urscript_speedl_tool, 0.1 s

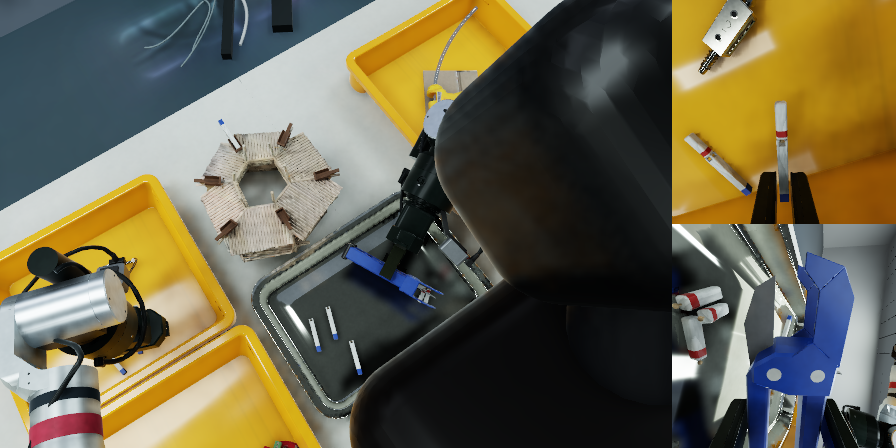R 85 837 219, -46 35 -82, -17 -94 -31, 45. L -313 851 111, 0 100 0, 97 0 23, 6. Camera 891, 0 94 34, 100 0 0

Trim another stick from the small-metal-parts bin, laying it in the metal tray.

speedl(in_tool([0.000, 0.000, 0.000, 0.00, 0.00, 0.00]), a=5) # right
rq_move(82) # right
speedl(in_tool([0.009, 0.011, -0.006, 0.02, -0.02, 0.10]), a=5) # left
rq_move(255) # left
